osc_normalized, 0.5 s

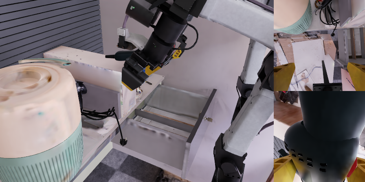R 335 -59 277, 39 26 -88, -89 -15 -44, 75. L 272 249 314, 46 -1 -89, -3 -100 0, 94. Camera 16 721 591, 42 -75 -51, -87 -49 0

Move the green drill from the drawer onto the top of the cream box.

[0.054, 0.097, 0.007, 0.002, -0.008, -0.073, 0.29, 0.000, 0.000, 0.000, 0.000, 0.000, 0.000, -1.00]
